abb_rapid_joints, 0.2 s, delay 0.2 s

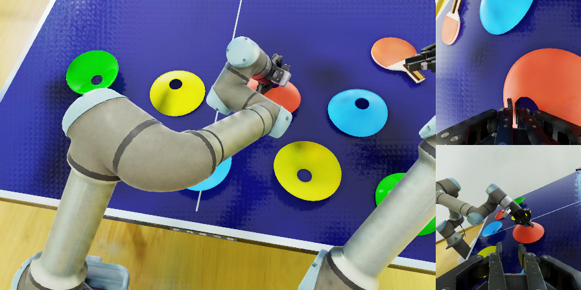R joints 48 -43 44 -29 -48 47, 635 -453 267, -4 94 -33, 89 -12 -44, 31. L joints 52 -45 80 -158 -95 -94, 738 -129 71, 37 -40 -84, -72 45 -53, 6. Camera -3 24 1023, 47 3 -88, 1 -100 -3
T_ROB_R: MoveAbsJ [47.9,-42.7,44.0,-28.5,-47.9,47.3], vmax, fine, tool0;
T_ROB_R: g_MoveTo 30.6;
T_ROB_L: MoveAbsJ [52.0,-44.8,79.8,-158.4,-94.8,-94.2], vmax, fine, tool0;
T_ROB_L: g_MoveTo 5.9;

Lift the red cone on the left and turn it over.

T_ROB_R: g_MoveTo 29.9;
T_ROB_L: MoveAbsJ [55.6,-46.5,79.1,-155.7,-104.3,-104.6], vmax, fine, tool0;
T_ROB_L: g_MoveTo 0.1;
